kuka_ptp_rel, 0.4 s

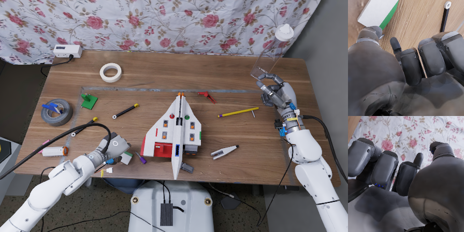R joints -70 -56 5 -106 52 8 1, 594 -302 333, 44 89 11, -87 40 29, 19, tips -36 -153 231, -33 -178 232, -13 -144 135, 8 -147 132, 28 -154 129. L joints 90 59 -12 -133 54 -12 -28, 378 219 86, 15 22 -97, 91 -41 5, 20, tips -58 150 224, -58 179 224, -25 147 126, -5 154 128, 13 161 121. Camera 149 4 947, 43 0 -90, 2 -100 1

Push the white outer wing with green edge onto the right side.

R: GRIP(20.8)
L: PTP_REL {A1 -1.43, A2 -0.15, A3 4.15, A4 3.35, A5 3.21, A6 -0.21, A7 3.74}
L: GRIP(68.7)
L: SET_thumb({thumb_x -10.0, thumb_y -21.7, thumb_z 2.6})
L: SET_index({index_x -11.0, index_y 28.8, index_z 2.4})
